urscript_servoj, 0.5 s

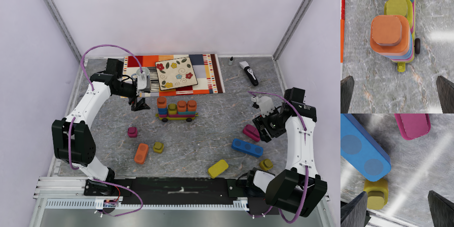R joints -20 65 58 -69 -12 -49, 189 -361 142, 30 12 -95, 51 -86 5, 57. L joints -9 93 79 -51 54 69, 337 131 183, 11 -83 -54, -99 -5 -14, 76. Camera -167 8 951, 49 3 -87, 1 -100 -3
servoj([-0.3425, 1.1378, 1.0181, -1.2024, -0.2071, -0.8466]) # right
rq_move(86) # right
servoj([-0.1621, 1.6248, 1.3770, -0.8843, 0.9382, 1.2129]) # left
rq_move(32) # left

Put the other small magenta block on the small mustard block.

servoj([-0.5435, 0.9856, 0.7716, -1.2497, -0.1393, -0.9515]) # right
servoj([-0.0861, 1.5113, 1.1575, -1.1532, 0.5266, 1.4835]) # left
rq_move(31) # left
